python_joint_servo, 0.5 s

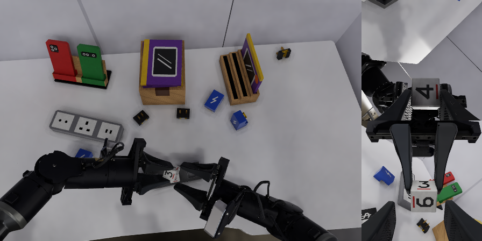R joints 30 68 -19 -42 -48 -14, 212 -49 187, 48 87 -11, 71 -31 63, 47. L joints -31 82 -55 -72 51 -37, 225 -9 199, 4 -88 -47, 71 -31 63, 25. Camera 100 -34 799, 37 -3 -93, -7 -100 0
right.servo_j([0.519, 1.195, -0.325, -0.740, -0.832, -0.250])
right.gripper.move(0.047)
left.servo_j([-0.545, 1.440, -0.959, -1.251, 0.882, -0.640])
left.gripper.move(0.025)

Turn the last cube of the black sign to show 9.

right.servo_j([0.568, 1.259, -0.358, -0.645, -0.825, -0.325])
right.gripper.move(0.048)
left.gripper.move(0.014)
